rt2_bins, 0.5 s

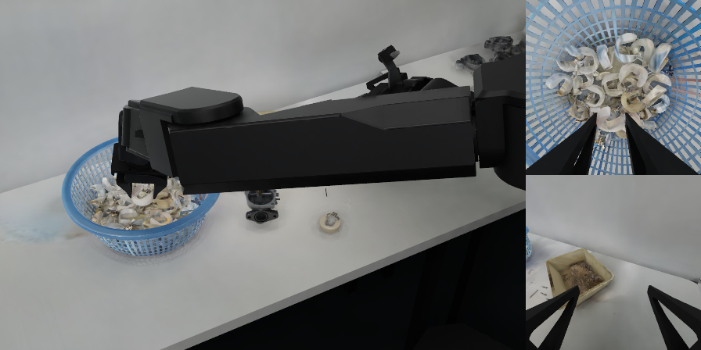R 445 -225 113, 94 1 -35, 1 -100 1, 99. L 612 237 77, 20 -3 -98, -73 -67 -13, 39. Camera -98 795 839, 48 -61 -64, -79 -62 0

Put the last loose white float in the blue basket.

0 128 128 128 128 128 128 3 129 127 119 129 128 126 219
